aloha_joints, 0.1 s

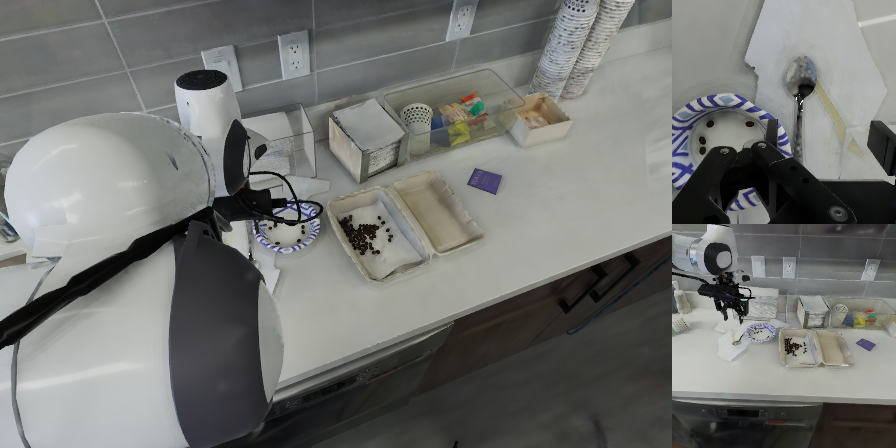R joints -2 6 3 -125 2 131 -4, 541 16 300, -2 3 -100, -5 100 3, 70. Camera 23 -131 998, 59 -5 -80, -9 -100 0
[-0.035, 0.101, 0.056, -2.186, 0.035, 2.279, -0.061, 0.79]

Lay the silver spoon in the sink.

[-0.041, 0.142, 0.046, -2.149, 0.004, 2.298, -0.075, 0.79]
